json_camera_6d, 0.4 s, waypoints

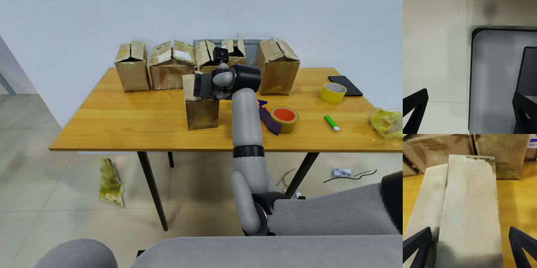R 22 -153 671, -30 -14 94, 95 4 31, 81. L -182 517 647, -1 61 79, 100 -1 2, 89. Base. Camera 481, 0 -72 -69
{"right": {"position": [0.022, -0.153, 0.671], "rotation": [0.083, -0.989, -0.121, 0.950, 0.042, 0.309], "gripper": 0.081}, "left": {"position": [-0.182, 0.517, 0.647], "rotation": [-0.016, -0.795, 0.607, 1.000, -0.008, 0.015], "gripper": 0.089}, "base": [0.000, 0.000, 0.000]}

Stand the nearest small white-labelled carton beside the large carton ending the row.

{"right": {"position": [0.025, -0.155, 0.671], "rotation": [0.079, -0.989, -0.122, 0.952, 0.038, 0.303], "gripper": 0.063}, "left": {"position": [-0.182, 0.517, 0.647], "rotation": [-0.016, -0.795, 0.607, 1.000, -0.008, 0.016], "gripper": 0.089}, "base": [0.000, 0.000, -0.001]}
